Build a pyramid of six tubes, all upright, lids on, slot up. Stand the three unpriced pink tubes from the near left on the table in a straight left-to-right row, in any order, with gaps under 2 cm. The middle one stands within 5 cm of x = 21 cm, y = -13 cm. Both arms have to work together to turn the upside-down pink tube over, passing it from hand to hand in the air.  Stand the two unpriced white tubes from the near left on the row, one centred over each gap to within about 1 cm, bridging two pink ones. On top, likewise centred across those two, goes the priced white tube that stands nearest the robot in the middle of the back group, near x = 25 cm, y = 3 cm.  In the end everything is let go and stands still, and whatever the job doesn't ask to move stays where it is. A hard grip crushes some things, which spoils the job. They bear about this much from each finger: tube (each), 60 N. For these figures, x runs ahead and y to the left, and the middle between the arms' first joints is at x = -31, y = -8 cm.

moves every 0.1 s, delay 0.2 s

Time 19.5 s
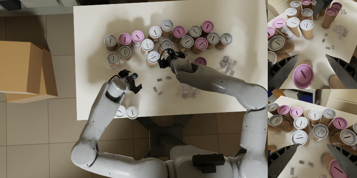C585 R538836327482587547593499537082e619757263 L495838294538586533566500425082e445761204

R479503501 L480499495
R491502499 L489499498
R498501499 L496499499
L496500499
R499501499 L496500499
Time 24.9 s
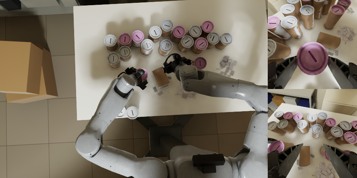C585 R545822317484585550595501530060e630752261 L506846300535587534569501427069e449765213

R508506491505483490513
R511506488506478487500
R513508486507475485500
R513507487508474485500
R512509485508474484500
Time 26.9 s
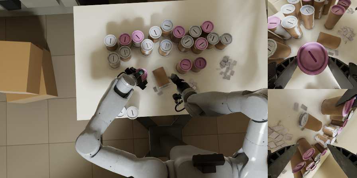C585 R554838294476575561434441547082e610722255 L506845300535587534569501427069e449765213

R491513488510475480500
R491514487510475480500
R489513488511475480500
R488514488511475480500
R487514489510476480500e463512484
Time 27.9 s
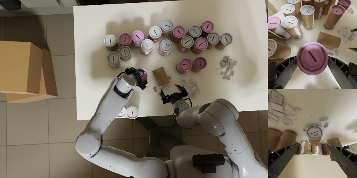C585 R544849284473570566407498464082e573726244 L506845300535587534569501427069e449765213

R499501498
R499501499
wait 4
R497510505
R494519512
R492529521
R489535526e508538519
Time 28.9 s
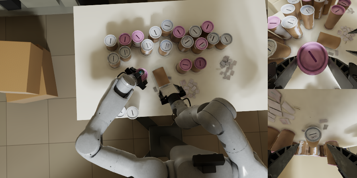C585 R542852285472570566408500461082e573730246 L506845300535587534569501427069e449765213

R491530523e511534518
R495523518
R498512510499501501477
R500505503500500501477
R501502501500500500487e511504507
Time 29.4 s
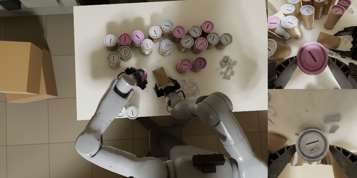C585 R538865295472570566408500461077e575743252 L506845300535587534569501427069e449765213

R501501500500500499491e511503507
R502501500499501500491
R502501499499501500491
R502501499
R502501499
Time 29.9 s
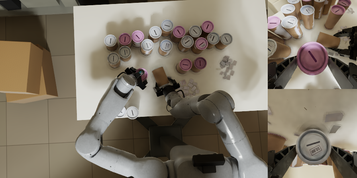C585 R537865296472570566408500461069e578745254 L506845300535587534569501427069e449765213

hold
hold
hold
hold
R503490497
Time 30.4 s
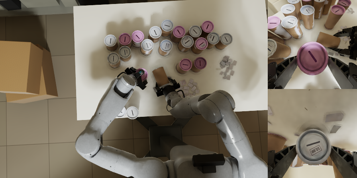C585 R538865296472570566408500461069e579745254 L506845300535587534569501427069e449765213

R505479494
R511459494499503504490e529467506
R516445493499507508490e545458507
R523450495496515515490
R524461496494518519490
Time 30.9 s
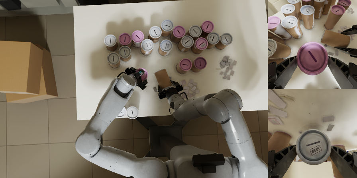C585 R542856291473572564407497463069e585738255 L506845300535587534569501427069e449765213

R527469497493520520490 L509501504
R527471497493520520490 L518501507
R527473498492520520490 L537502513
R527473499492521520490 L549504517500502499490
R527472501493521519490 L558504519500503498490
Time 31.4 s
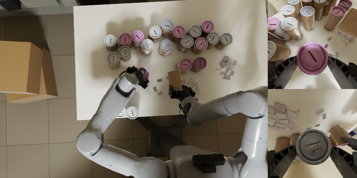C585 R554840286470572563406465496069e615729258 L510846302534587535570501428069e451766217

R527473502493520519490 L560505520
R528474504492521520490 L559504520
R528475505492521520490 L557504518
R528474507493521519490 L544503513
R528475507492521519490 L534503509
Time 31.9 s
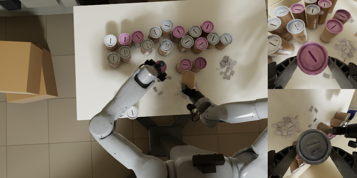C585 R568829283468572561428440534069e647733249 L535847312536587534569500428069e462773232

R528475509492521519490 L517502505
R528475511493521519490 L509501501e504491507
R529476513493521518490 L504501499e501488505
R529477513492521518490 L502499501
R529477515492521518490 L503499500
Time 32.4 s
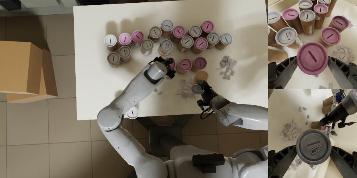C585 R580820284466572560467431564069e671741229 L545848315537587534569499427069e469774239

R529477517493521518490 L504500500
R530478519493521518490 L504501498
R530479519492521517490 L502501499e500490503
R530480520492521517490 Le500488504
R531480521492521517490 L499499502
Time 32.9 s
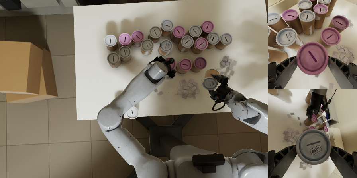C585 R593811289464572559514442580069e681750210 L546848315537587534568499427069e470772240

R531481522491521517490
R531481524491521516490
R531482525491521516490
R530483525491520516490 Le500489503
R530484524491520515490 Le500489503
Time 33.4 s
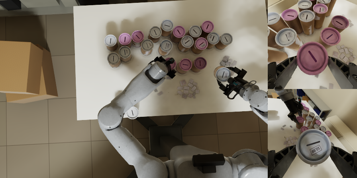C585 R606803297462572558557469576069e683754202 L546848316537587534568500427069e470770241

R529484523491519514490
R522487519494514510490
R517490515496510507490
R509494507498505503490
R506496504
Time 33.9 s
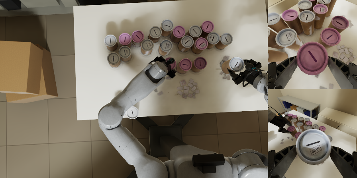C585 R617797307461571559582498558069e683754202 L546848316537587534568500427069e470768241

R502497502
R502498502
R502498502
R503498502
R502498501
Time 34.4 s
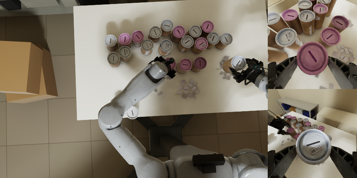C585 R618796308461571559583500556069e683754202 L546848316537587534568500427069e470768242

hold
hold
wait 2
L505507499
L509513498
L509517495
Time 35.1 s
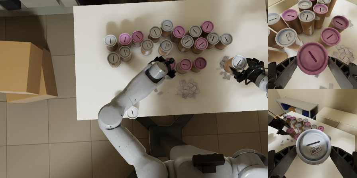C585 R619796308462571559583499555069e683754202 L546848316537587534568500427069e470768242

L506517496
L502511498500500500514
L500505499500500500514
L499501500500500500510
hold
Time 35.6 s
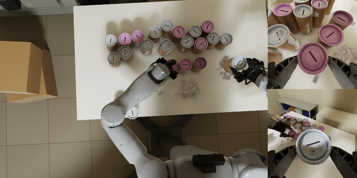C585 R619796308462571559583499555069e683754202 L549854315537586534568500427076e472771243

hold
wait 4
L496491496
L492481492
L477469484501501500500
L467462477
